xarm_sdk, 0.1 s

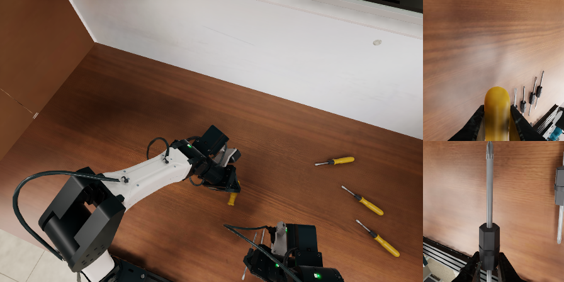R 164 -104 84, -8 50 -86, -11 -86 -50, 13. L 332 -5 85, -2 -69 -72, 2 -72 69, 17. Camera 164 3 771, 38 15 -91, 36 -93 0
right.set_servo_cartesian([163.9, -104.3, 84.4, -150.0, 7.1, -3.3])
right.set_gripper_position(119)
left.set_servo_cartesian([332.0, -4.9, 84.6, 136.3, 1.7, 0.2])
left.set_gripper_position(155)

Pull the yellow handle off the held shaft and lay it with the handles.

right.set_servo_cartesian([184.6, -195.2, 82.9, -166.3, 0.8, 0.4])
right.set_gripper_position(1)
left.set_servo_cartesian([330.1, -3.0, 84.5, 136.0, 2.0, -0.2])
left.set_gripper_position(0)
